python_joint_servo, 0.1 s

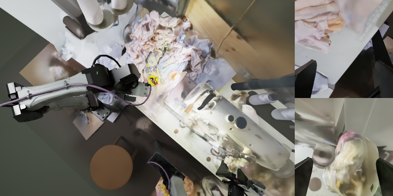R joints -67 86 48 -34 -64 -68, 238 -473 106, 88 23 -41, 25 -97 -2, 82. L joints -29 66 56 -59 4 31, 198 170 138, 28 -24 -93, -86 -50 -13, 76. Camera 150 7 806, 11 8 -99, 65 -76 1
right.servo_j([-1.161, 1.507, 0.843, -0.585, -1.124, -1.195])
right.gripper.move(0.082)
left.servo_j([-0.509, 1.148, 0.982, -1.034, 0.074, 0.545])
left.gripper.move(0.076)

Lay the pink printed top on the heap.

right.servo_j([-1.162, 1.482, 0.836, -0.585, -1.150, -1.178])
right.gripper.move(0.081)
left.servo_j([-0.678, 1.150, 0.901, -0.925, -0.061, 0.527])
left.gripper.move(0.071)
